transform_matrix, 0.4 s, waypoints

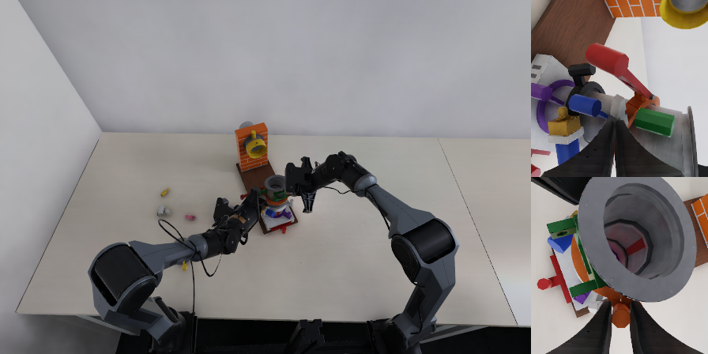R 366 -30 158, 21 45 -87, 97 1 24, 13. L 329 72 150, 78 -38 -50, 44 -22 87, 0. Camera -117 41 929, 57 2 -82, 3 -100 0
right matrix: -0.115 0.972 0.206 0.366 0.893 0.010 0.450 -0.030 0.435 0.235 -0.869 0.158; gripper: 0.013
left matrix: 0.443 0.444 0.779 0.329 0.896 -0.223 -0.383 0.072 0.004 0.868 -0.497 0.150; gripper: 0.000

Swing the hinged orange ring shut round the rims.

right matrix: -0.117 0.972 0.206 0.366 0.894 0.013 0.449 -0.030 0.433 0.236 -0.870 0.158; gripper: 0.000
left matrix: 0.479 0.447 0.756 0.311 0.878 -0.255 -0.406 0.088 0.011 0.858 -0.514 0.170
